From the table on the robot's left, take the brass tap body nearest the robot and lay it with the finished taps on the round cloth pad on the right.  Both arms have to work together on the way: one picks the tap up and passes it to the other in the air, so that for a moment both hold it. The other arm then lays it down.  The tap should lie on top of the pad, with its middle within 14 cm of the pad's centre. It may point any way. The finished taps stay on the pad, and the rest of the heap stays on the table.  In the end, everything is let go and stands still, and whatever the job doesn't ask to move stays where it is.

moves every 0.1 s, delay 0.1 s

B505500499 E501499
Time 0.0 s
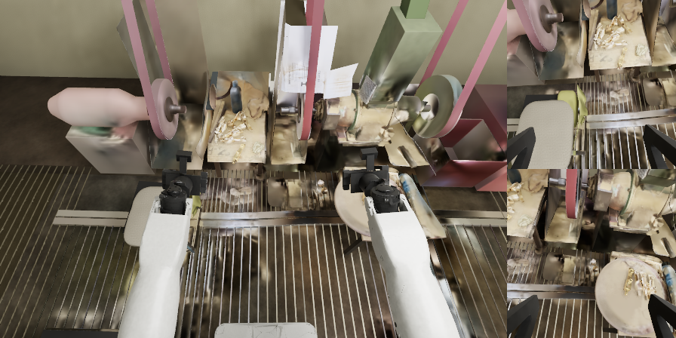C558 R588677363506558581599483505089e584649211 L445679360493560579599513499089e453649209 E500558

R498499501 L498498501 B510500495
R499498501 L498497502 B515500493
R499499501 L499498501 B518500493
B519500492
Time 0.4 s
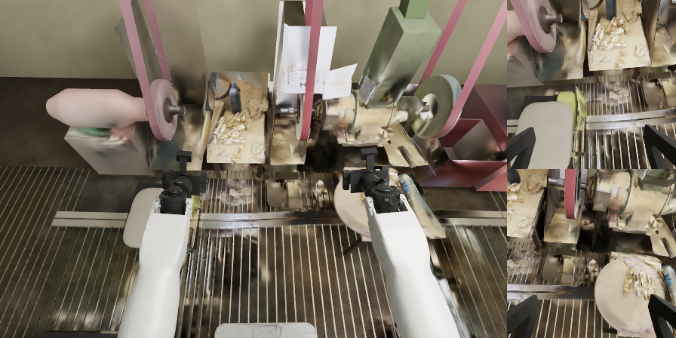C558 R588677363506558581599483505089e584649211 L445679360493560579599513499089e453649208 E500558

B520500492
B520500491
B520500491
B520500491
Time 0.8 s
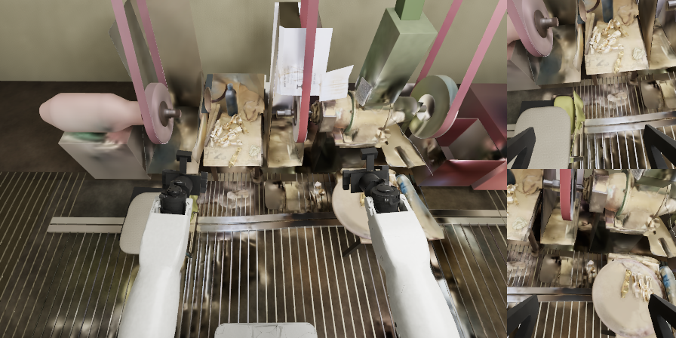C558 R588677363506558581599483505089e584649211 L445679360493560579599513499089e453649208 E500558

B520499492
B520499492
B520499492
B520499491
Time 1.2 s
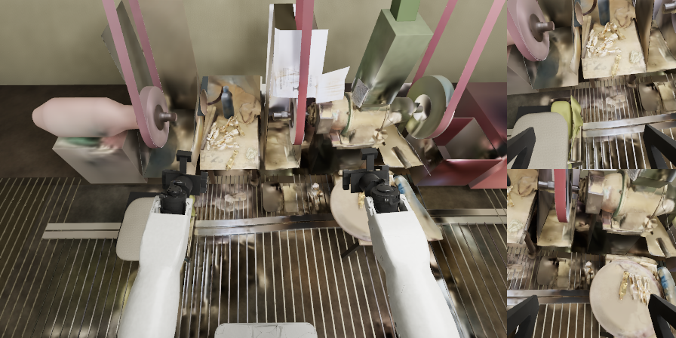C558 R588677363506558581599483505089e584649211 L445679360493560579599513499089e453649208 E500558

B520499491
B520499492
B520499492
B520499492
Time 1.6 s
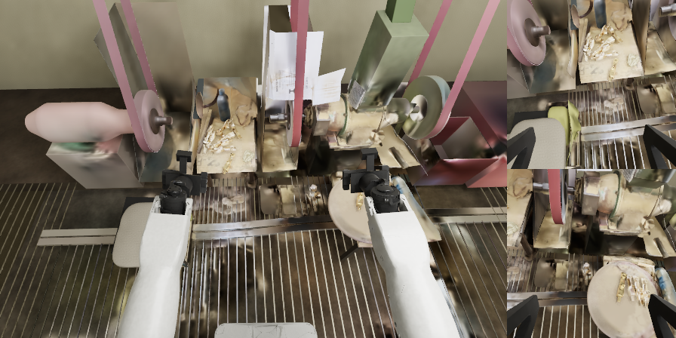C558 R588677363506558581599483505089e584649210 L445679360493560579599513499089e453649208 E500558

B520498491
B520498491
B520498491
B520498492
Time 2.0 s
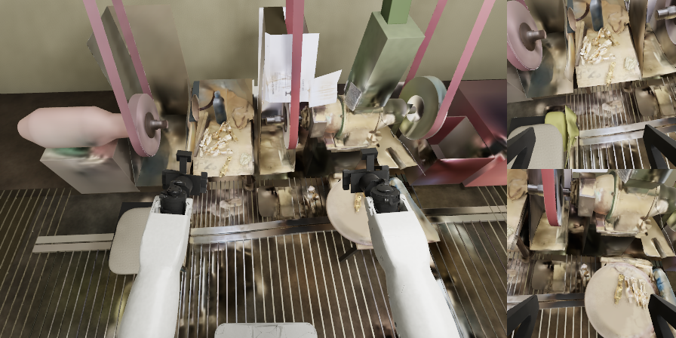C558 R588677363506558581599483505089e584649211 L445679360493560579599513499089e453649208 E500558

B520499492
B520499492
B520499491
B520499491
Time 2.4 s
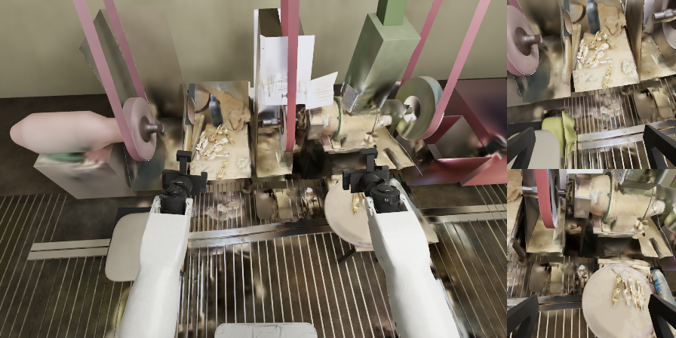C558 R588677363506558581599483505089e584649211 L445679360493560579599513499089e453649208 E500558

B520498491
B520498492
B520498492
B520499492
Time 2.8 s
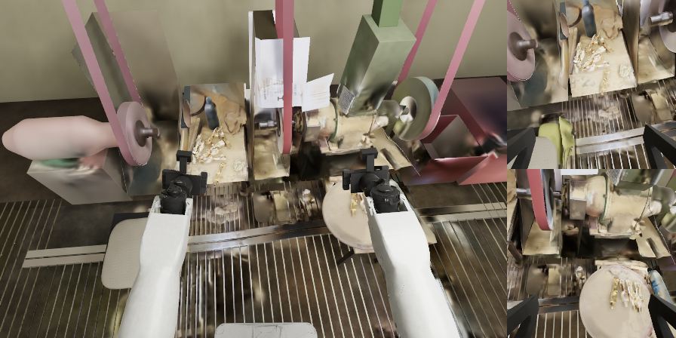C558 R588677363506558581599483505089e584649210 L445679360493560579599513499089e453649208 E500558

B520499492
B520499492
B520499492
B520498491
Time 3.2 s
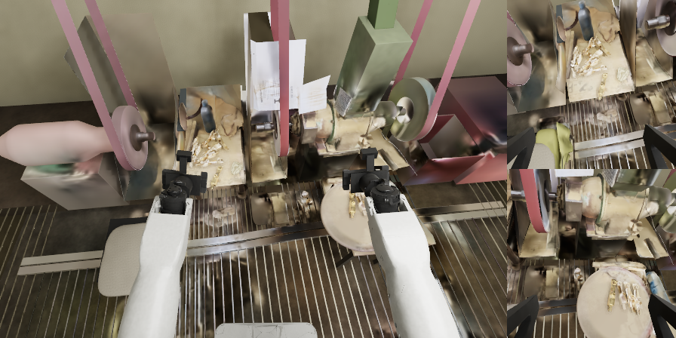C558 R588677363506558581599483505089e584649210 L445679360493560579599513499089e453649208 E500558

B520498491
B520498491
B520499491
B520499492
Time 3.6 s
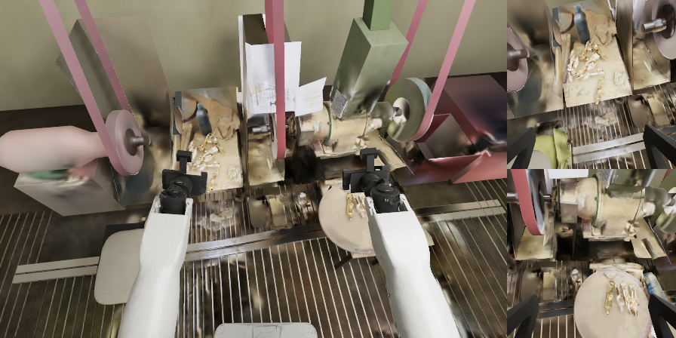C558 R588677363506558581599483505089e584649211 L445679360493560579599513499089e453649208 E500558

B520499492
B520499492
B520499492
B520499491
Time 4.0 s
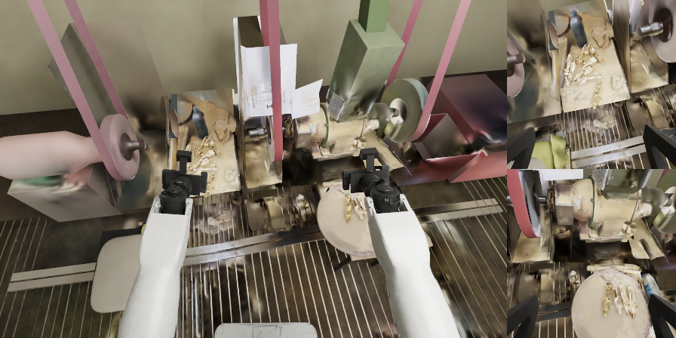C558 R588677363506558581599483505089e584649210 L445679360493560579599513499089e453649208 E500558

B520499491
B520498491
B520498492
B520498492
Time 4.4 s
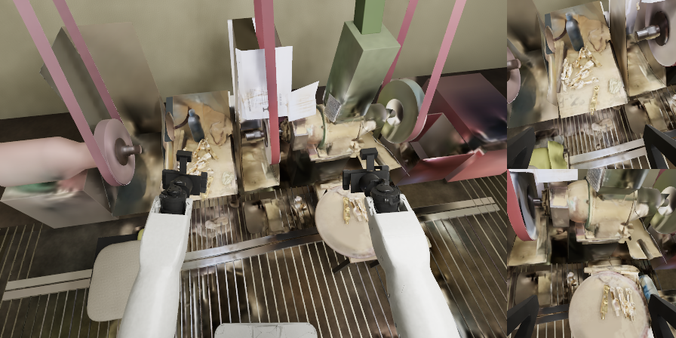C558 R588677363506558581599483505089e584649211 L445679360493560579599513499089e453649208 E500558

B520499492
B520499491
B520499491
B520499491
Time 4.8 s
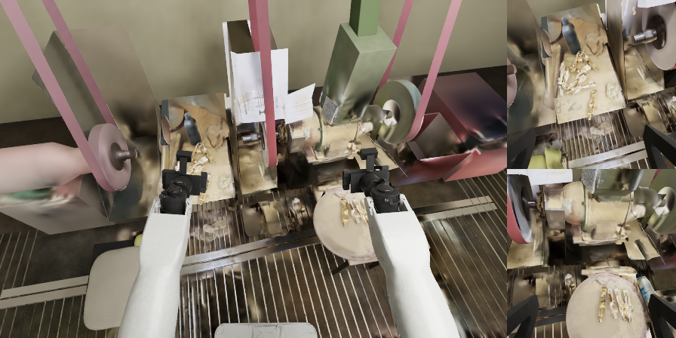C558 R588677363506558581599483505089e584649211 L445679360493560579599513499089e453649208 E500558

B520499492
B520499492
B520499492
B521498492
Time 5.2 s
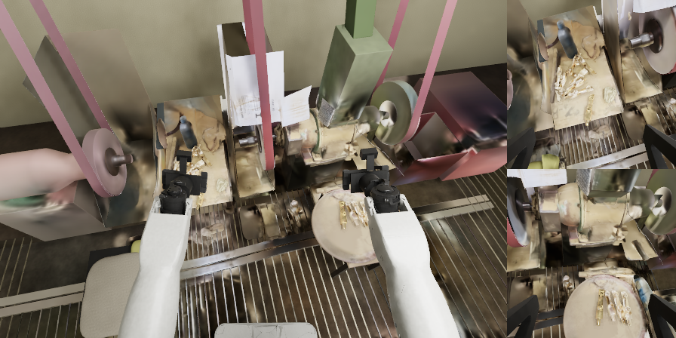C558 R588677363506558581599483505089e584649211 L445679360493560579599513499089e453649208 E500558

B521498491
B521498491
B520499491
B520499492
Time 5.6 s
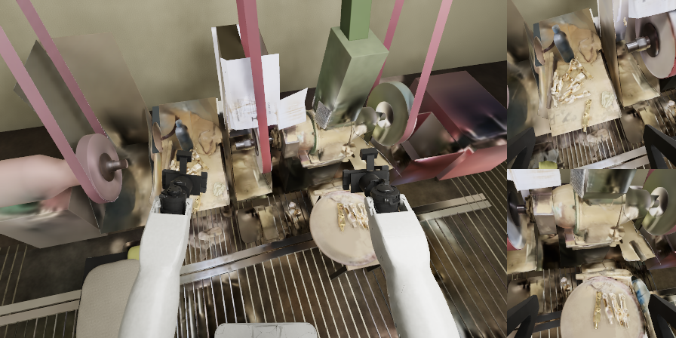C558 R588677363506558581599483505089e584649211 L445679360493560579599513499089e453649208 E500558

B520499492
B520499492
B520499492
B520499491
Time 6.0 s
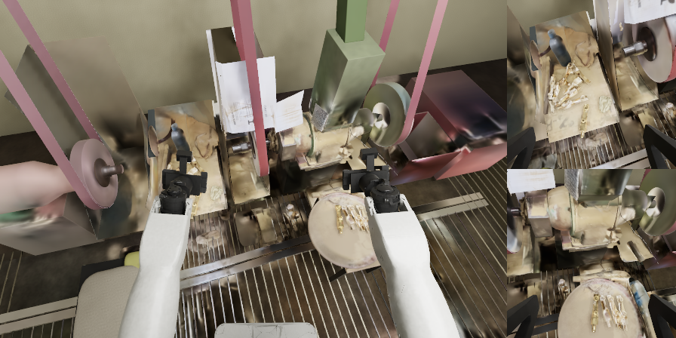C558 R588677363506558581599483505089e584649211 L445679360493560579599513499089e453649208 E500558

B520499492
B520499491
B520499491
B520498491
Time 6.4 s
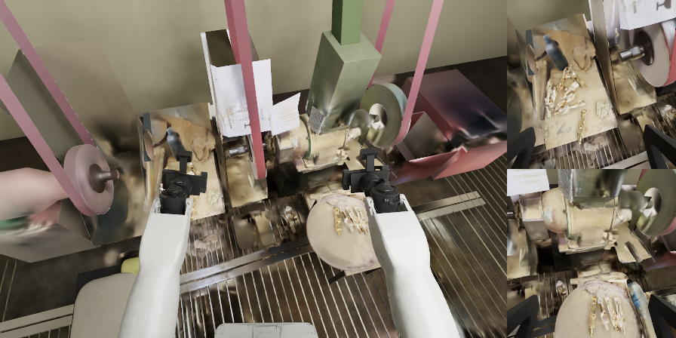C558 R588677363506558581599483505089e584649211 L445679360493560579599513499089e453649208 E500558

B521498492
B521498492
B521499492
B520499492
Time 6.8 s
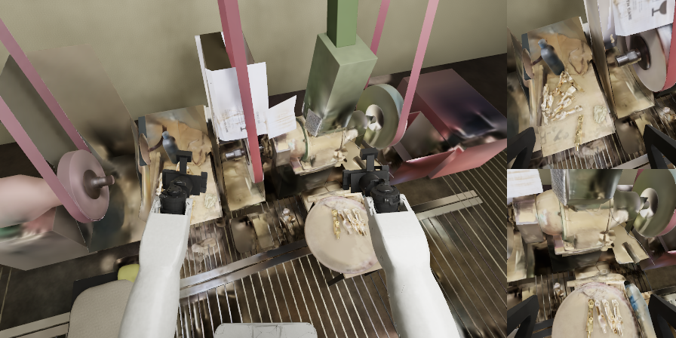C558 R588677363506558581599483505089e584649210 L445679360493560579599513499089e453649208 E500558

B520499492
B520499492
B520499491
B520499491
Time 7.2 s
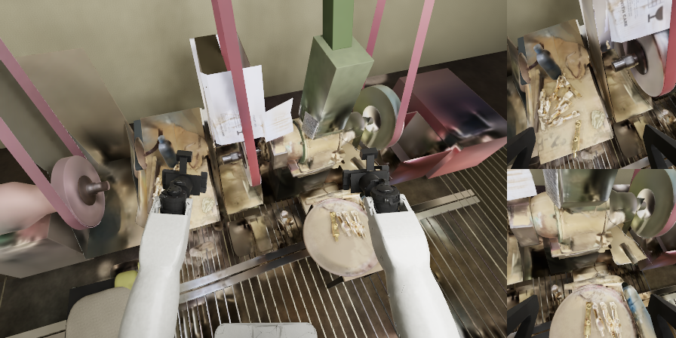C558 R588677363506558581599483505089e584649210 L445679360493560579599513499089e453649208 E500558

B520499491
B520499491
B520499492
B521499492
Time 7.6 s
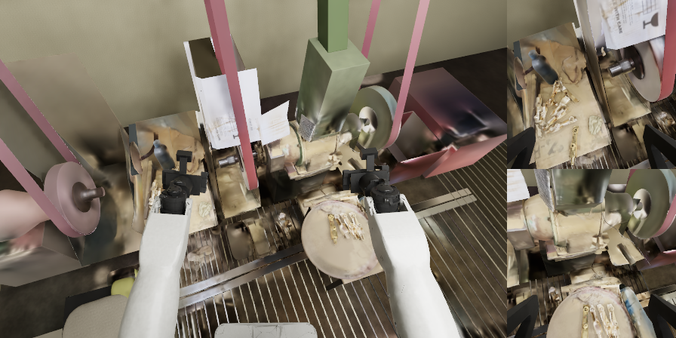C558 R588677363506558581599483505089e584649210 L445679360493560579599513499089e453649208 E500558

B516499494
B511499497
B506499499
hold
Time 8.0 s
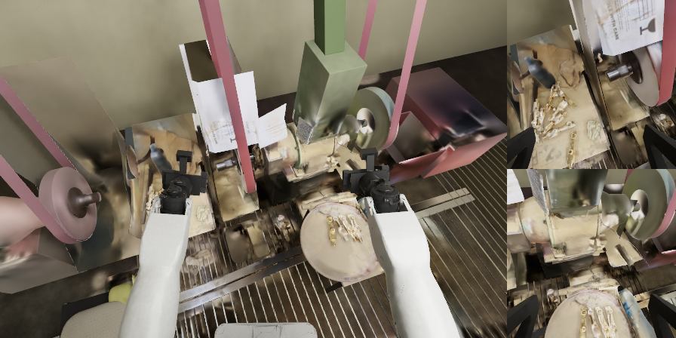C558 R588677363506558581599483505089e584649210 L445679360493560579599513499089e453650208 E500558

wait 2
R500507500e500507500 L500507500e500507500
R500514500e500514500 L500514500e500514500
R500520500e500520500 L500520500e500520500
R500522500e500523500 L500523500e500523500
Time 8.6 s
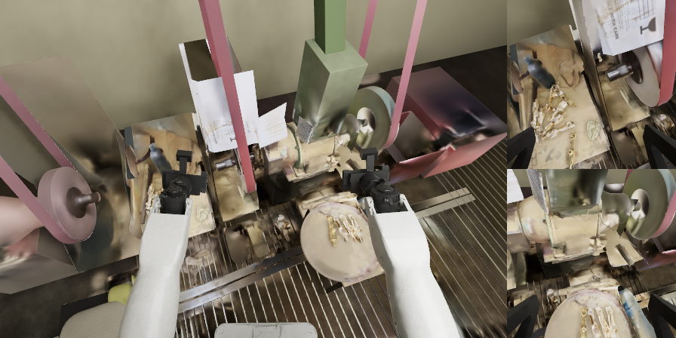C558 R588677363506558581599483505089e584649211 L446678360493560580599513499089e453649208 E500558

R500523500e500523500 L500524500e500523500
R500524500e500523500 L500524500e500523500
R500524500e500523500 L500524500e500523500
R500523500e500524500 L500523500e500524500
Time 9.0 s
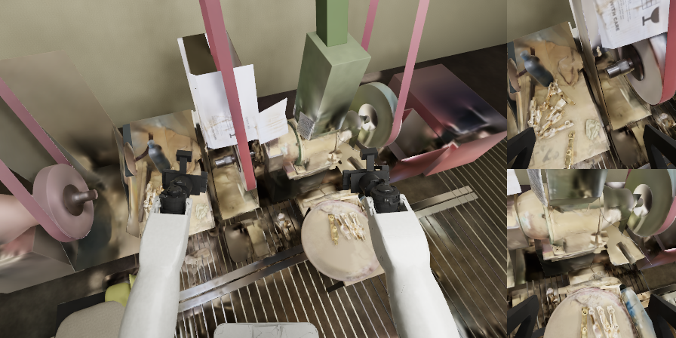C558 R588677363506558581599483505089e584649211 L446678360493560580599513499089e453649208 E500558

R500523500e500524500 L500523500e500524500
R500524500e500524500 L500524500e500524500
R500523500e500523500 L500524500e500523500
R500523500e500523500 L500523500e500523500
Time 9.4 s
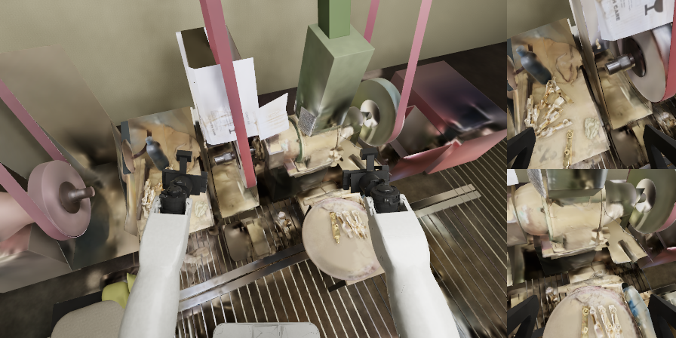C558 R588677363506558581599483505089e584649211 L446678360493560580599513499089e453649208 E500558

R500523500e500523500 L500523500e500523500
R500524500e500523500 L500523500e500523500
R501523500e500523500 L500523500e500523500
R500523500e500524500 L499523500e500524500
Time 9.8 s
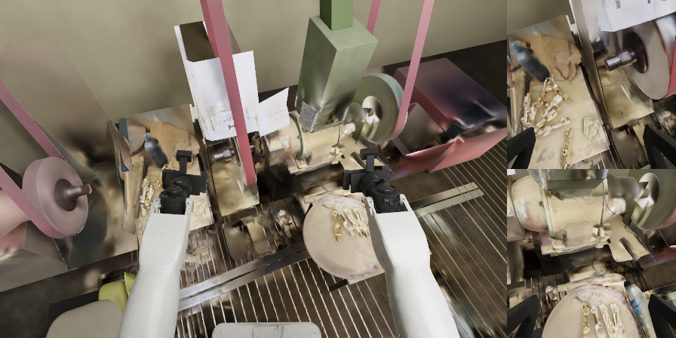C558 R588677363506558581599483505089e584649211 L446678360493560580599513499089e453649208 E500558

R500523500e500524500 L499523500e500524500
R500524500e500524500 L500524500e500524500
R500524500e500523500 L501524500e500523500
R500523500e500523500 L501524500e500523500
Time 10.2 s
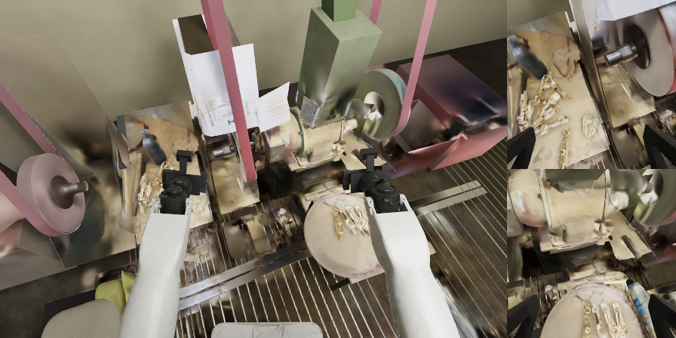C558 R588677363506558581599483505089e584649211 L446678360493560580599513499089e453649208 E500558

R500523500e500523500 L500523500e500523500
R500523500e500523500 L499523500e500523500
R500523500e500523500 L500523500e500523500
R500523500e500524500 L500523500e500524500
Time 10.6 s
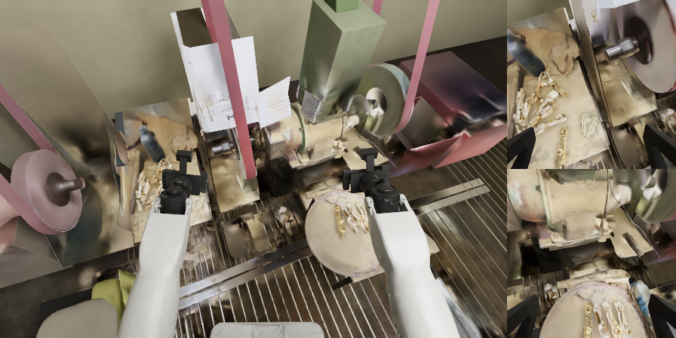C558 R588677363506558581599483505089e584649211 L446678360493560580599513499089e453649208 E500558

R500524500e500524500 L500523500e500524500
R500524500e500524500 L500524500e500524500
R500523500e500523500 L501524500e500523500
R500523500e500523500 L501523500e500523500
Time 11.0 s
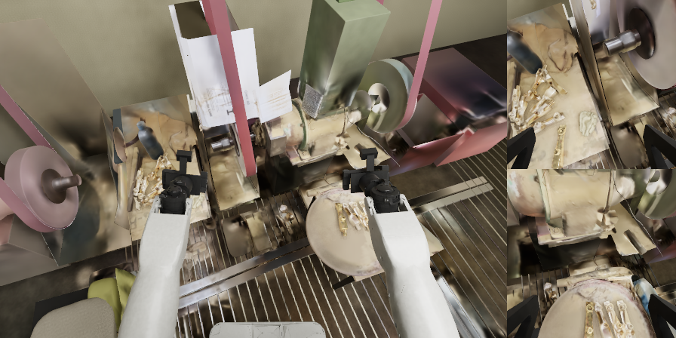C558 R588677363506558581599483505089e584649211 L446678360493560580599513499089e453649208 E500558

R500524500e500523500 L500523500e500523500
R500523500e500523500 L500523500e500523500
R500523500e500523500 L499523500e500523500
R500523500e500524500 L499523500e500524500
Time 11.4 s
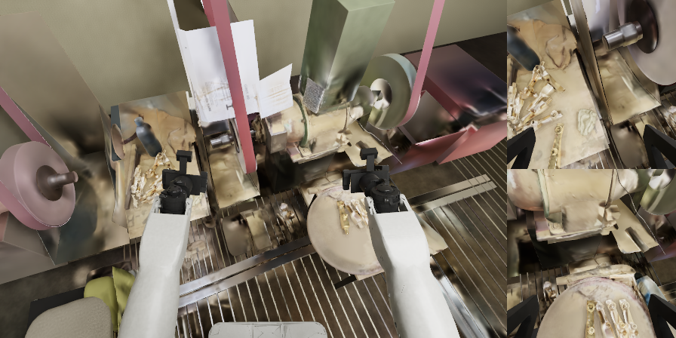C558 R588677363506558581599483504089e584649211 L446678360493560580599513499089e453649208 E500558

R500523500e500524500 L500524500e500524500
R500524500e500524500 L500524500e500524500
R500524500e500523500 L500523500e500523500
R500523500e500523500 L500523500e500523500
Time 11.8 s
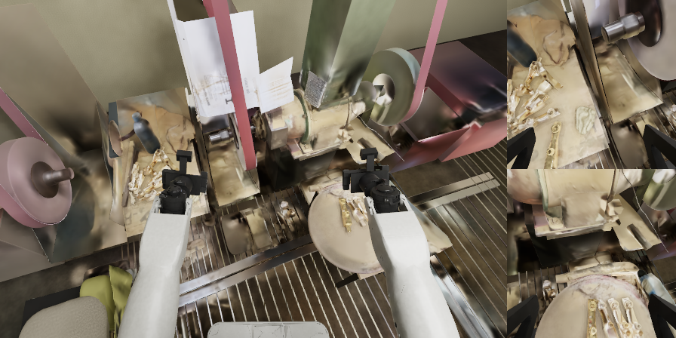C558 R588677363506558581599483504089e584649211 L446678360493560580599513499089e453649208 E500558

R500523500e500523500 L500523500e500523500
R499523500e500523500 L500524500e500523500
R499524500e500523500 L500523500e500523500
R500523500e500524500 L500523500e500524500
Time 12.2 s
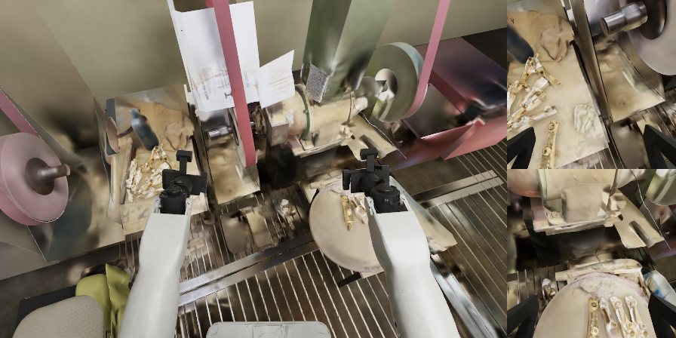C558 R588677363506558581599483504089e584649211 L446678360493560580599513499089e453649208 E500558

R500523500e499524500 L500523500e500524500
R500524500e499524500 L500524500e500524500
R499524500e500523500 L500523500e500523500
R499523500e500523500 L500523500e500523500
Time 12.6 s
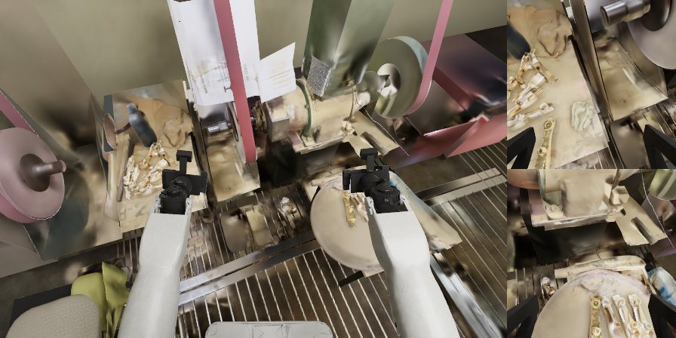C558 R588677363506558581598483504089e584649211 L446678360493560580599513499089e453649208 E500558

R500523500e500523500 L500523500e500523500
R500523500e500523500 L500524500e500523500
R499524500e500523500 L500523500e500523500
R499523500e500524500 L500523500e500524500
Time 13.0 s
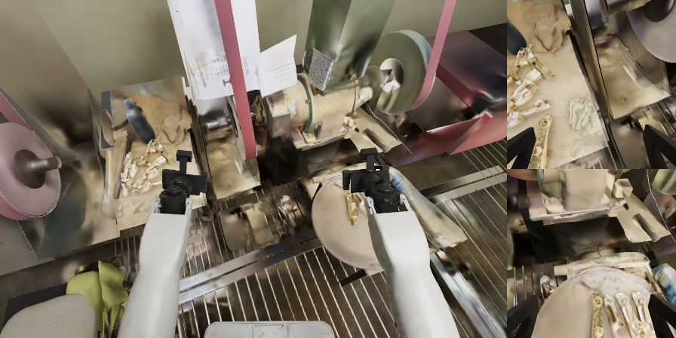C558 R588677363506558581598483504089e584649211 L446678360493560580599513499089e453649208 E500558

R500523500e500524500 L500523500e500524500
R500523500e500524500 L500524500e500524500
R499524500e500523500 L500524500e500523500
R499524500e500523500 L500523500e500523500
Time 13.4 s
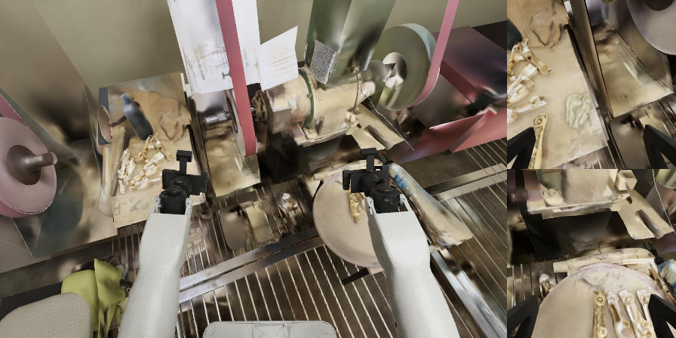C558 R588677363506558581598483504089e584649211 L446678360493560580599513499089e453649208 E500558

R500523500e500523500 L500523500e500523500
R500523500e500523500 L500523500e500523500
R500523500e500523500 L500523500e500523500
R500517500e500518500 L500517500e500518500
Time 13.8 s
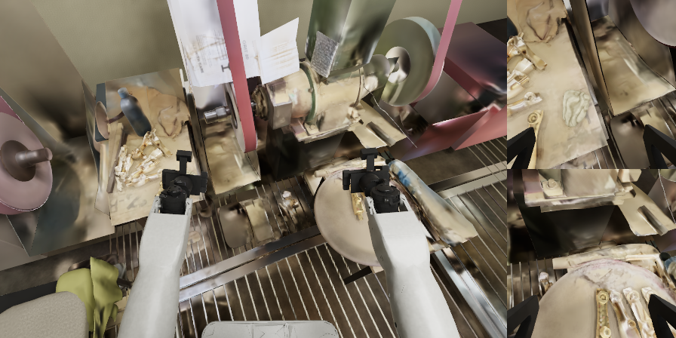C558 R588677363506558581598483504089e584649211 L446678360493560580599513499089e453649208 E500558

R500511500e500512500 L500511500e500512500
R499507500e500507500 L500507500e500507500
R499505501e500507500 L500505500e500507500
R499505501e500507501 L500505500e500507500
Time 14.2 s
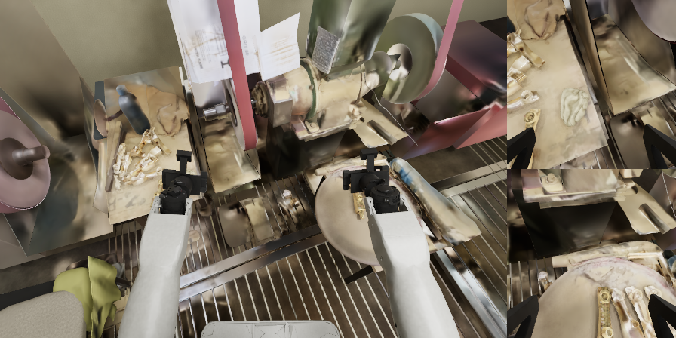C558 R588677363506558581598483504089e584649211 L446679360493560580599513499089e453649208 E500558

R500505500e500507500 L500506500e500507500
R500505500e500506500 L500505500e500506500
R499505500e500506500 L500505500e500506500
R499505500e500506500 L500504500e500506500
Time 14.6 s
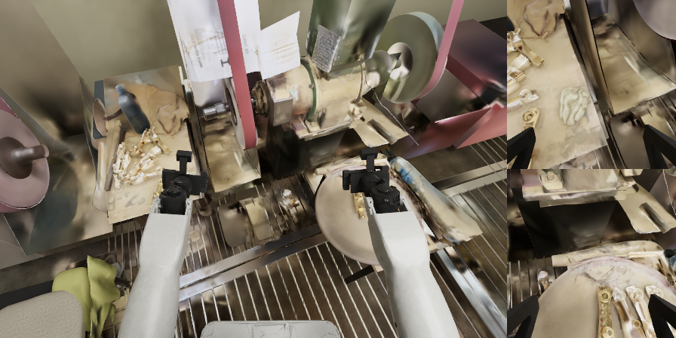C558 R588677363506558581598483504089e584649211 L446679360493560580599513499089e453650208 E500558

R500505500e500507500 L500505500e499507500
R500506500e500507500 L500506500e499507500
R500505500e500506500 L500505500e500506500
R499504500e500506500 L500504500e500506500
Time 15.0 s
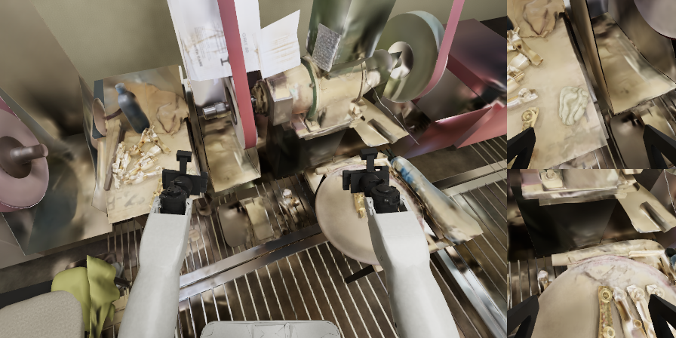C558 R588677363506558581598483504089e584649211 L445679360493560580599513499089e453650208 E500558

R499505500e500507500 L500505500e500507500
R499506500e500507500 L500505500e500507500
R500504500e500505500 L500504500e500505500
R500502500e500504500 L500503500e500504500
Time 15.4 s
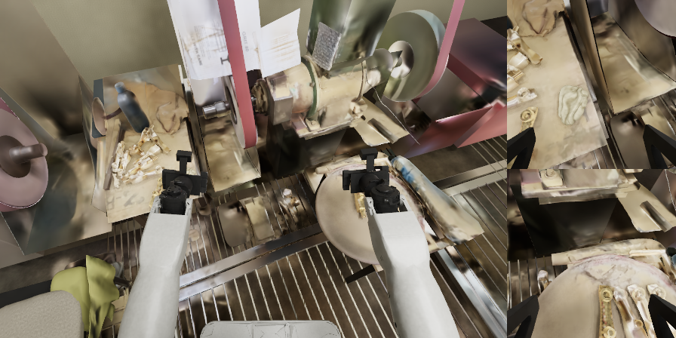C558 R588677363506558581599483504089e584649211 L445679360493560580599514499089e453649209 E500558

Re500504500 L499502500e500504500
R499502500e500504500 Le500504500
R499502500e500504500 Le500504500
R499502500
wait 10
L501502500
hold
L493505500496500500475
L485508500491500499475
L475510501486499498485
L464508503483499499500
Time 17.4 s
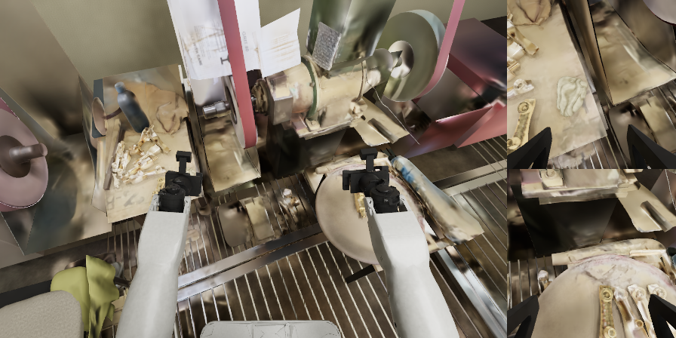C558 R588677363506558581599483504089e583649211 L444682359494567574599512497062e450649211 E500558

L461508504482499499500
L460509503481499499500
L471504502487499501500e379445530
R500497500 L464507498481499501500e369432542
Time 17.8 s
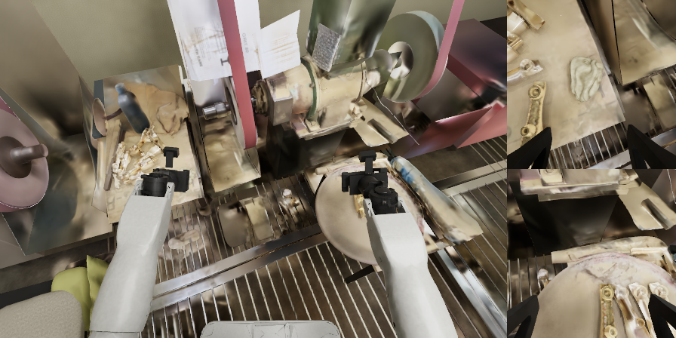C558 R588680363506559581599484504089e583649211 L434686361497579562600507496062e436646219 E500558

L449513495474498501500e362414556
L432517493468497501500e360396571
L417520491463496502500e363379584
L402525487458495502500e371363595
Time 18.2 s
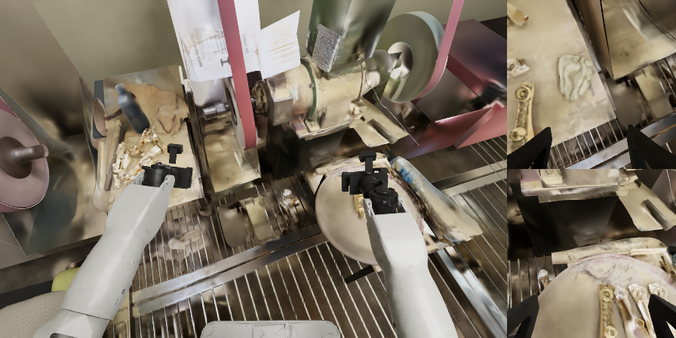C558 R588680363506558581599484504089e583649210 L437688363502584555600503491062e418638227 E500558

L385527484454493503500e383349606
L368537482451490504500e403345615
L352548479448488505500e425343626
L345555477450486506500e441358617
